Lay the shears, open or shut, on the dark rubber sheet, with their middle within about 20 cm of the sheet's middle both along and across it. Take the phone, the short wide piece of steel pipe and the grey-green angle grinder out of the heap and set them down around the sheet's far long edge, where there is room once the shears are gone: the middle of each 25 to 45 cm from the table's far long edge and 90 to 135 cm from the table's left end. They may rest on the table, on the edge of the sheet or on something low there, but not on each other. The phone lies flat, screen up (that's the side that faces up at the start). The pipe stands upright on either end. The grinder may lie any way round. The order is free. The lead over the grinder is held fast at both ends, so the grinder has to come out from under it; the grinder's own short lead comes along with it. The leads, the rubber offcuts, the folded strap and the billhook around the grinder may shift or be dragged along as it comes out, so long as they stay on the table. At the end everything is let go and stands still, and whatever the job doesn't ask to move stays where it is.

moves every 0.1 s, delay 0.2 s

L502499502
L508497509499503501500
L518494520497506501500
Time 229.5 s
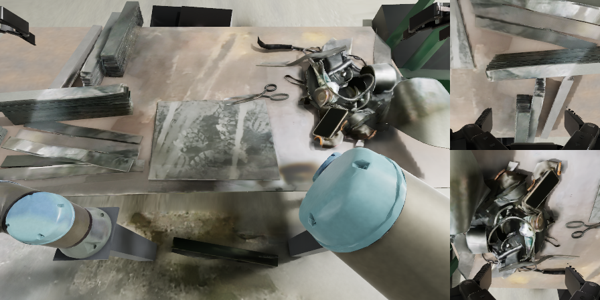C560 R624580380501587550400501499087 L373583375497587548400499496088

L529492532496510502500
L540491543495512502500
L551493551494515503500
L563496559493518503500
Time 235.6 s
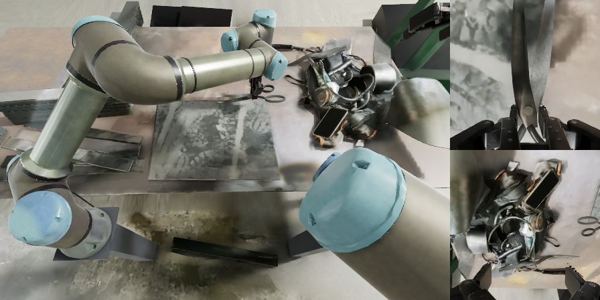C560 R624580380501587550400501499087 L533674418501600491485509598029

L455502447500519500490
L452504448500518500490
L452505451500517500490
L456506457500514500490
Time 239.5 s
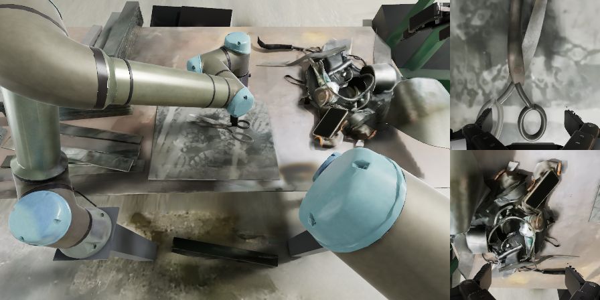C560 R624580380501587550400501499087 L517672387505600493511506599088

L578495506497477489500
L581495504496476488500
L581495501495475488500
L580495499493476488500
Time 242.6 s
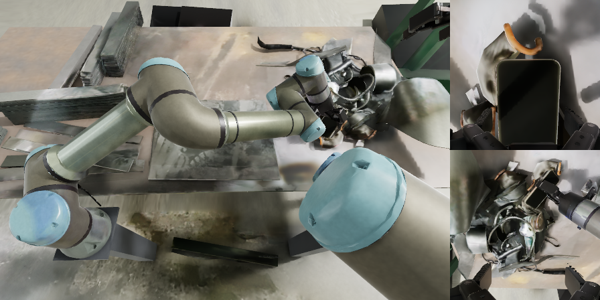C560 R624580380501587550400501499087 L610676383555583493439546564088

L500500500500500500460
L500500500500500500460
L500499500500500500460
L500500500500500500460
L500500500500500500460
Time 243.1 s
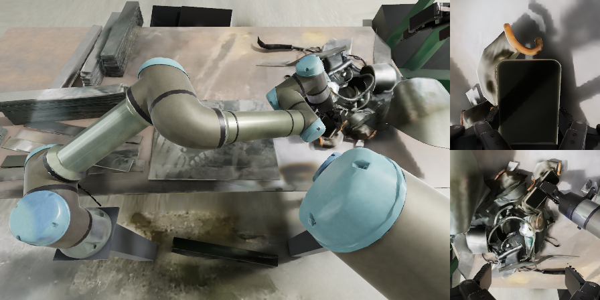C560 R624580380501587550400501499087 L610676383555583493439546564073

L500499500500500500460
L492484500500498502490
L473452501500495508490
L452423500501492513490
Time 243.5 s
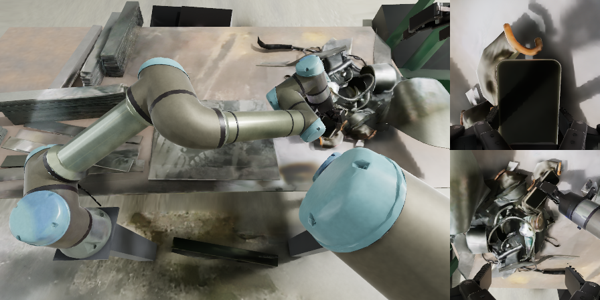C560 R624580380501587550400501499087 L610676383555583493439546564073

L452426499501493512490
L472460499501496506490
L492488500
hold
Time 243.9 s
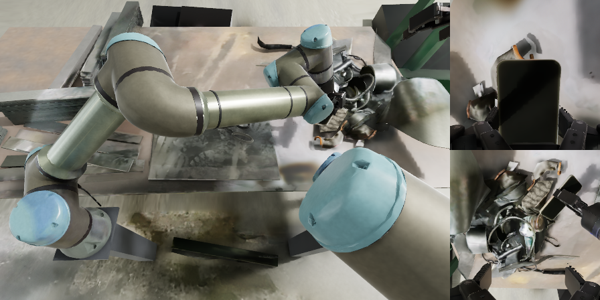C560 R624580380501587550400501499087 L596654383544590497428537559073

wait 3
L492501512500499501490
L470507543502497503490
L435515587504494506490
L396524624506492509490
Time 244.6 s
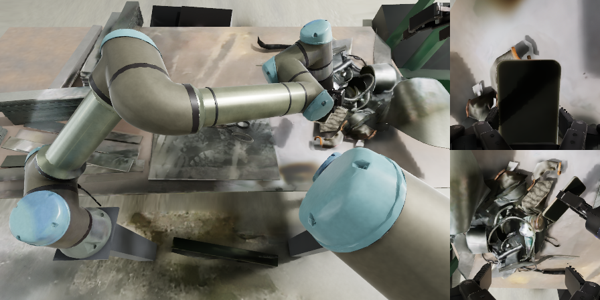C560 R624580380501587550400501499087 L593653385543590498427535559073

L421517589504495507490
L399519596503494508490
L365523608502493510490
L377521597502493509490
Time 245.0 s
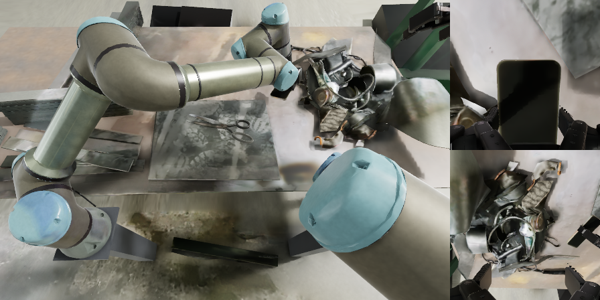C560 R624580380501587550400501499087 L564660420534594506420525555073

L365521584501493510490
L341522579500493511490
L356520570500493510490
L361518550498495509490
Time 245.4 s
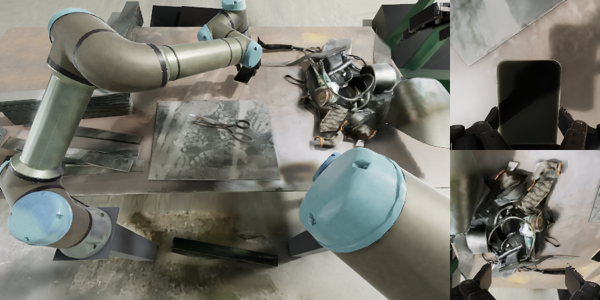C560 R624580380501587550400501499087 L518667454522597510413514548073

L357518538497494509490
L371515533497495508490
L395511517497496506490
L412509509497497505490
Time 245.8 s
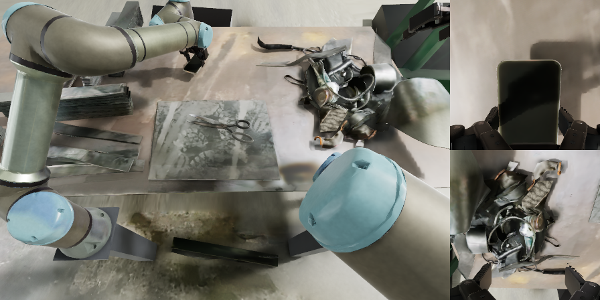C560 R624580380501587550400501499087 L461675474508599509408504540073

L409510509497497505490
L461504503
L491501500
hold
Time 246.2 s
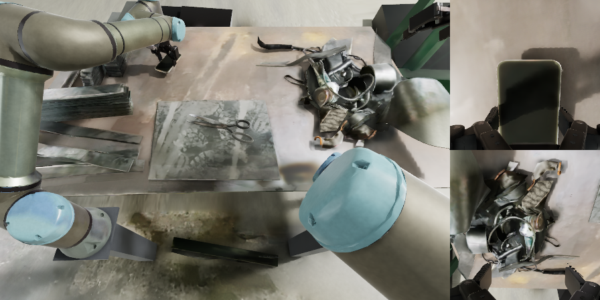C560 R624580380501587550400501499087 L431678478502600506407500537073

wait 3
L500506500
L500516500
L500521500
L499517499
L500507500
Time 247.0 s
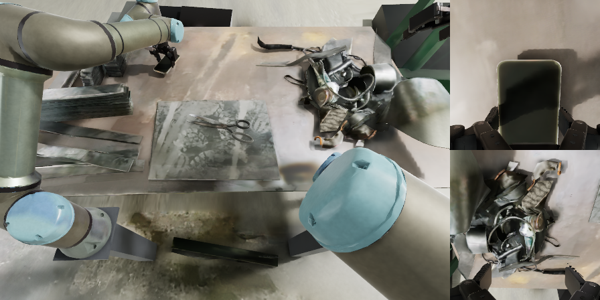C560 R624580380501587550400501499087 L430681478502600506407500537073

L500503500
L500502500
L500502500
hold
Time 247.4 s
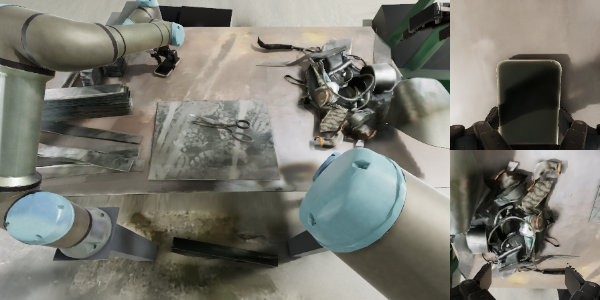C560 R624580380501587550400501499087 L430683478502600506407500537073

hold
hold
L500500500500500500515
L500500500500500500515
L500500500500500500515
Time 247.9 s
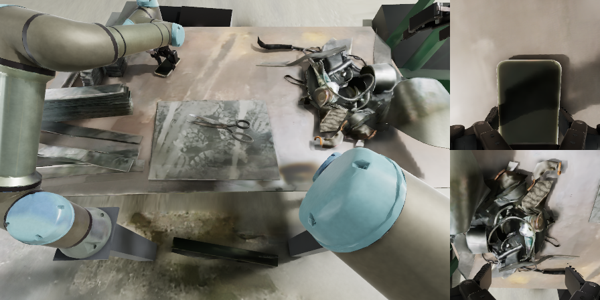C560 R624580380501587550400501499087 L430684478502600506407500537073

L500500500500500500512
hold
hold
L498494497
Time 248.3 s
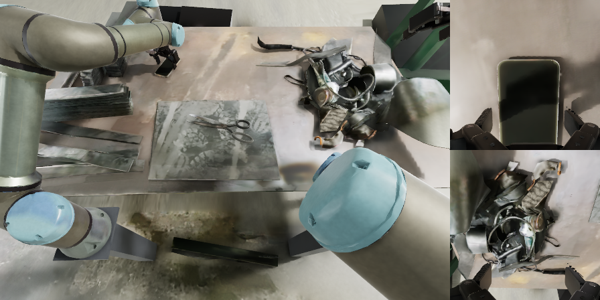C560 R624580380501587550400501499087 L430684478502600506407500537088

L495478488
L490455475
L484434461
L479422448
L474415435
L470417425
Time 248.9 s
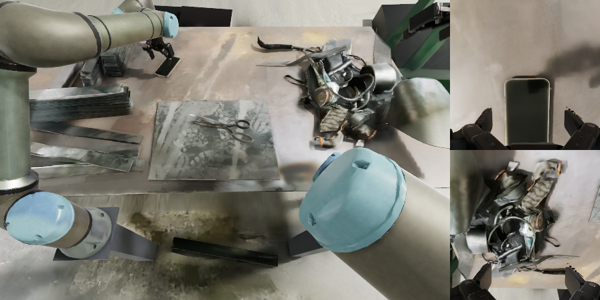C560 R624580380501587550400501499087 L426667468502600506407500537088

L468423419
L467435417
L469447420
L472460429
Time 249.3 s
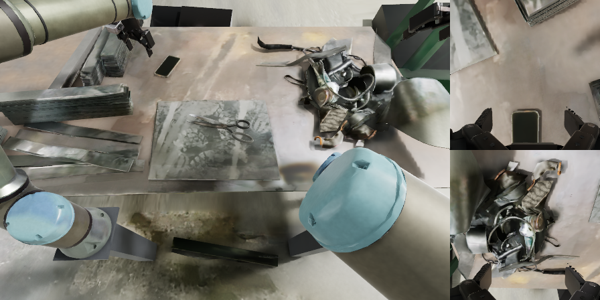C560 R624580380501587550400501499087 L416639442502600506407500537088

L479472445
L487484465
L494493484
L498499495
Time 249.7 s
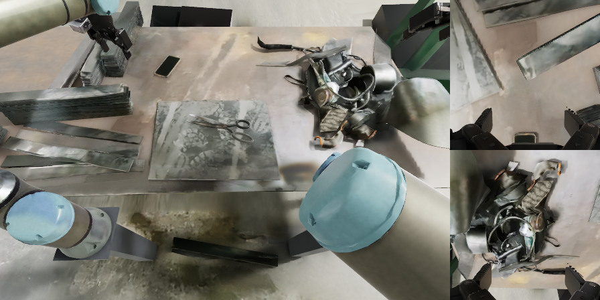C560 R624580380501587550400501499087 L406625418502600506407500537088

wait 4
R501500502
R504499506499501503500
R509497513498503506500
R515496521497504510500
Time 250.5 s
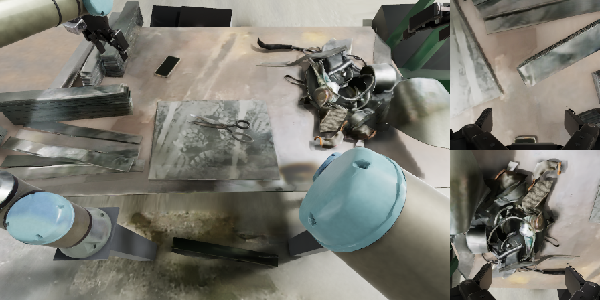C560 R624580380500587550400501499087 L405624415502600506407500537088

R520497529496505513500
R526499535494507516500
R531501541493508518500
R537505546492510519500
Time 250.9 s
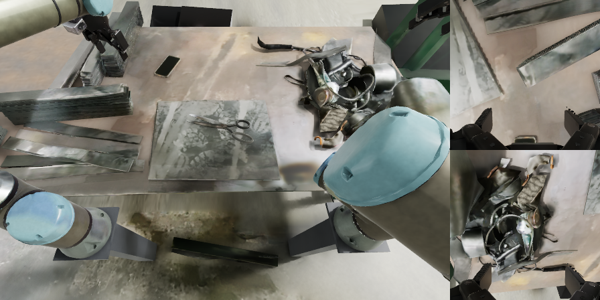C560 R630579388491588546401488504087 L405624415502600506407500537088

R542511551492511521500
R547518555491512523500
R551525557490512524500
R554532558489513524500
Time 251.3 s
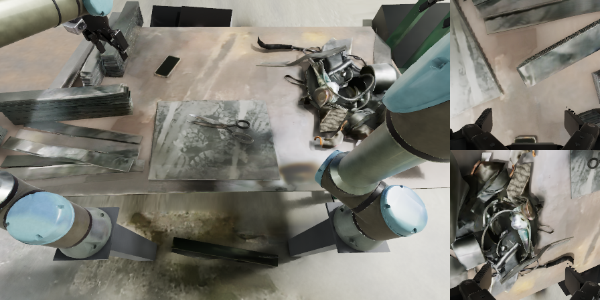C560 R644581405475588540408465519087 L405624415502600506407500537088

R555540557488514525500
R556548555488515525500
R555555552487515525500
R554562548487515523500
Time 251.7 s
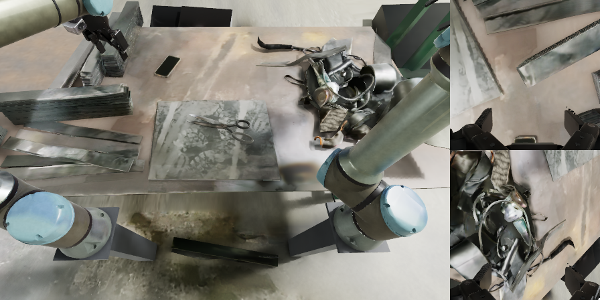C560 R663593426454582534427444539087 L405624415502600506407500537088

R550566543487514523500
R547569538488513522500
R541568533488512521500
R536566527489512518500
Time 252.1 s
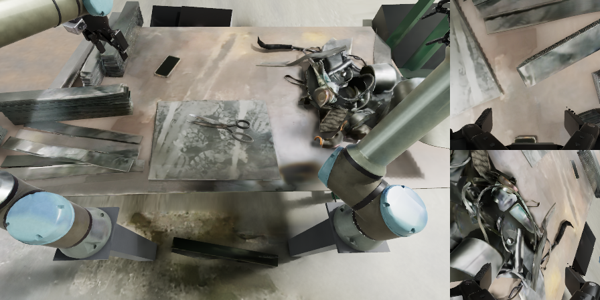C560 R682616443437571531455434560087 L405624415502600506407500537088

R530562522489511516500
R525555517491509514500
R519546513493507512500
R513535508495505508500
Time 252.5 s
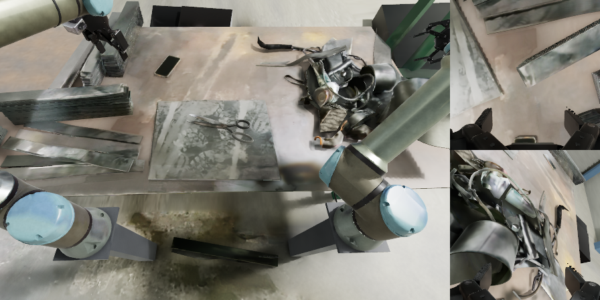C560 R695639452427560532480436574087 L405624415502600506407500537088

R507522505496503505500
R503510502498501502500
R501503501
hold
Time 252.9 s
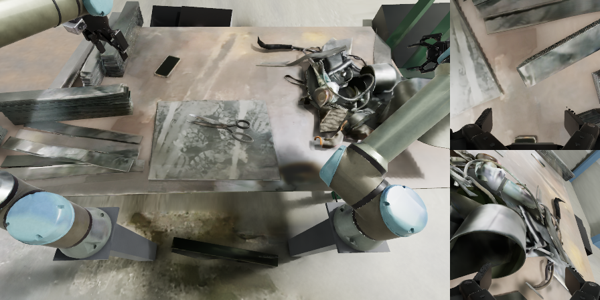C560 R699651455423555533490439579087 L405624415502600506407500537088

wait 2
R495505503
R481515509
R463528516
R449534518500501500500
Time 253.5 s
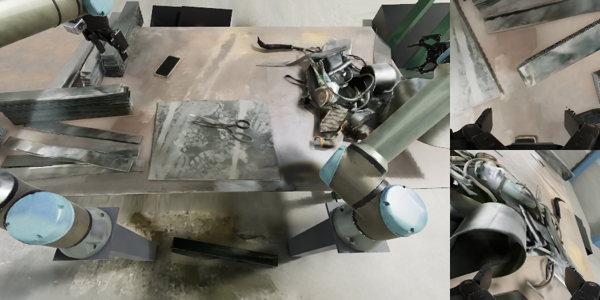C560 R699652456423555533490439579087 L405624415502600506407500537088

R449532515
R462522509
R482509505
R495501501
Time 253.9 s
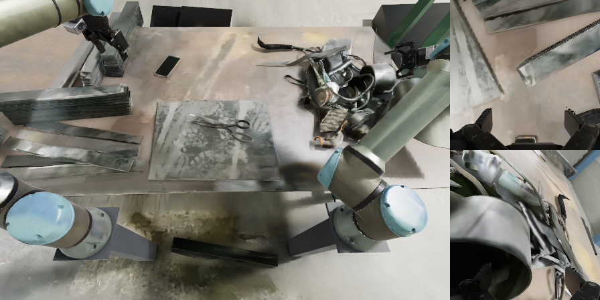C560 R682664461423554533491439579087 L405624415502600506407500537088

R499498500
R499498500
R499498500
hold
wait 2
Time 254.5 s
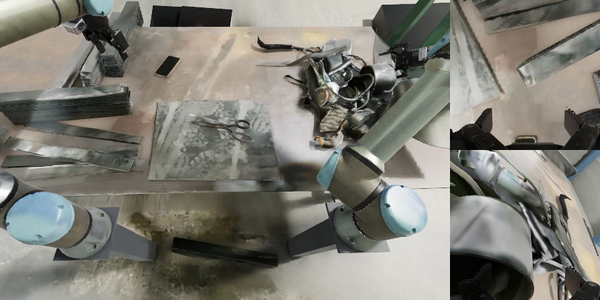C560 R679665462423555533491439579087 L405624415502600506407500537088

hold
R500500500500500500460
R500500500500500500460
R500500500500500500460
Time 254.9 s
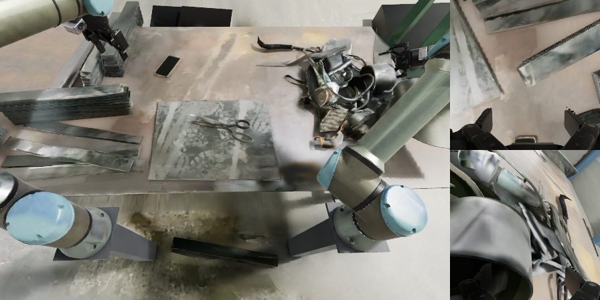C560 R679665462423555533491439579087 L405624415502600506407500537088

R500500500500500500460
R500500500500500500460
R500500500500500500460
R500500500500500500464
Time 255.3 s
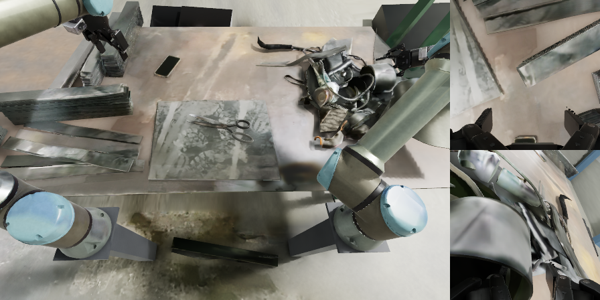C560 R679665462423555533491439579041 L405624415502600506407500537088

R500500500500500500480
R500500500500500500492
R501500500500500500493
R501500500500500500493
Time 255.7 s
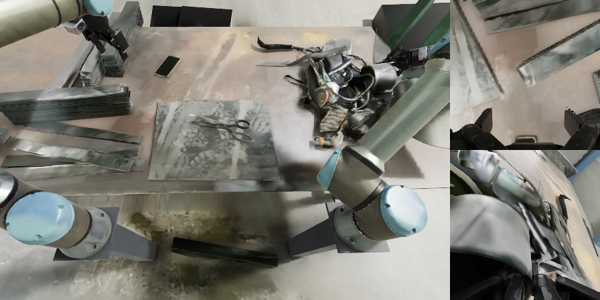C560 R679665462423554534491439579007 L405624415502600506407500537088

R500493500503498497493
R497475502509491488493
R494449503519482476493
R491424504526474466493
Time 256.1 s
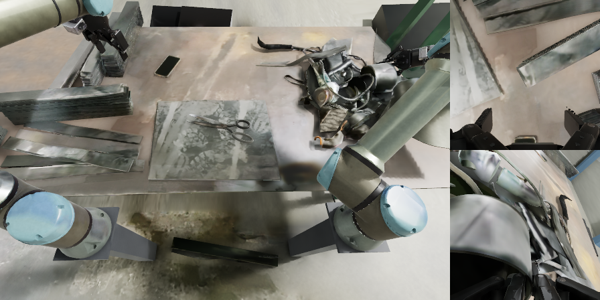C560 R679664462424556533488438577007 L405624415502600506407500537088

R490409503530470460493
R488403501529468458493
R488407498526470460493
R489420496520475467493
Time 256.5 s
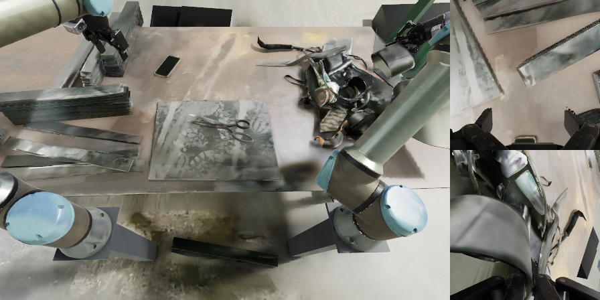C560 R676637463441574532440434545007 L405624415502600506407500537088

R492446497513484479493
R496475499506493490493
R499493500502499497493
hold
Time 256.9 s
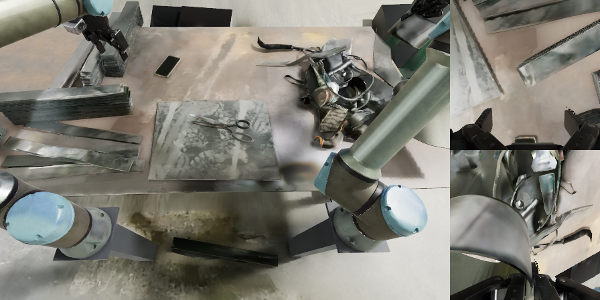C560 R673612462462585537411455510007 L405624415502600506407500537088

hold
hold
hold
R496501504500499500493
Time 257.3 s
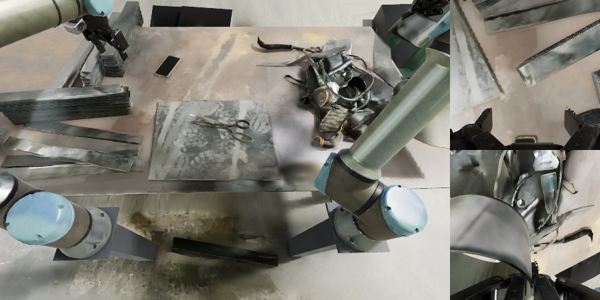C560 R673611462463585538410457510007 L405624415502600506407500537088

R482507514499498498493
R461516530497496496493
R437527545496494494493
R414534555496493492493
R391540560497492490493
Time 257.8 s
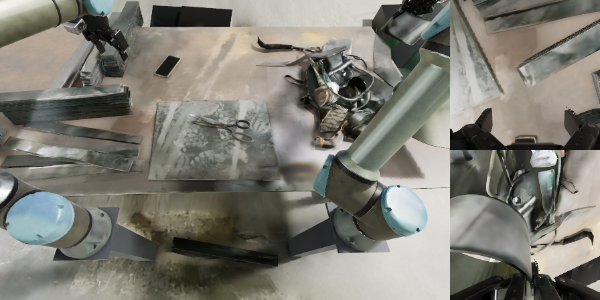C560 R664614469465587535409460508007 L405624415502600506407500537088

R369543562499492489493
R410529540500494493493
R397531536501495492493
R373536533502494491493
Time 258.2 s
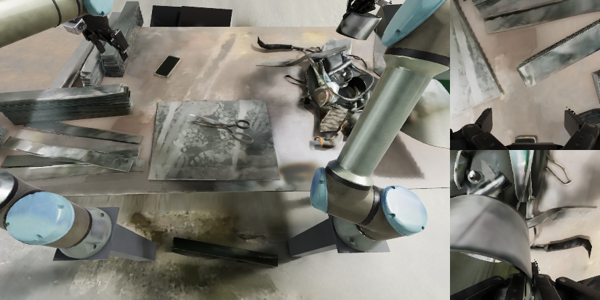C560 R624627490472592529404471499007 L405624415502600506407500537088

R382531529503495493493
R377531518504495493493
R358534509506496493493
R368529506505495494493
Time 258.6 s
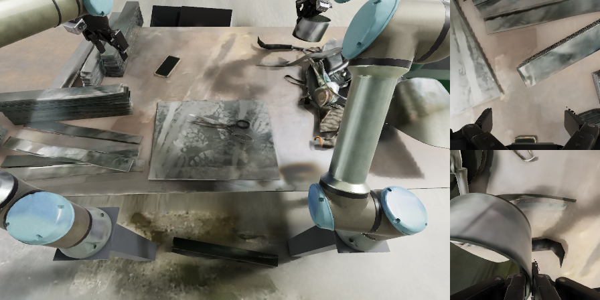C560 R585638500479593530402480492007 L405624415502600506407500537088

R373529494506496496493
R362529483508496496493
R373526482507496498493
R385524473507497498493
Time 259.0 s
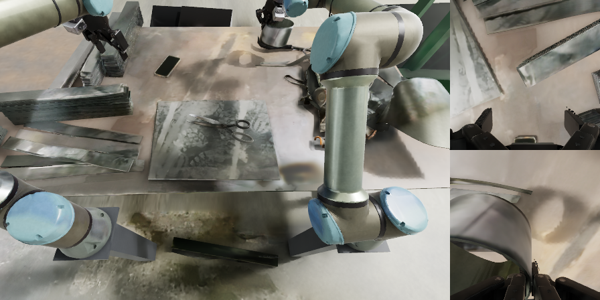C560 R538648501484592536402488486007 L405624415502600506407500537088

R385524465508497499493
R394521466507497500493
R414518465506498501493
R424515465505499501493
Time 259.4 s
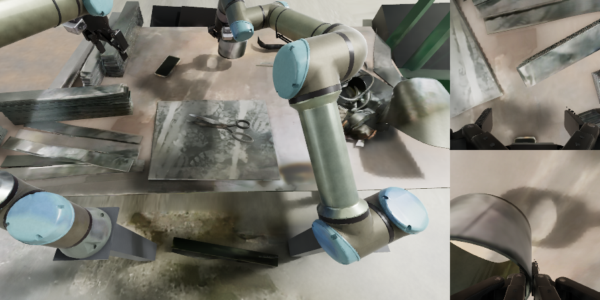C560 R490657490483588544402492480007 L405624415502600506407500537088

R410518455506498501493
R447512471504499501493
R479506488
R495503498
